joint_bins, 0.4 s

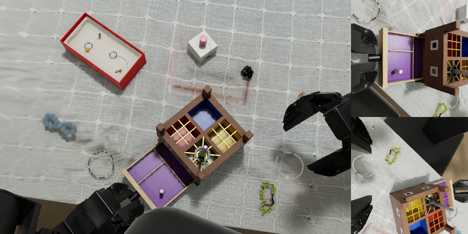R joints -109 -45 152 -95 -34 -24 41, 323 -179 113, -32 45 -83, 81 59 0, 78. L joints 103 121 22 -130 57 -12 47, 185 139 35, 47 -42 -78, -67 -74 0, 15. Camera 154 39 867, 26 4 -97, 14 -99 0

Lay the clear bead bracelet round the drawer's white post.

168 119 126 175 129 99 114 239 128 128 128 128 128 128 128 0
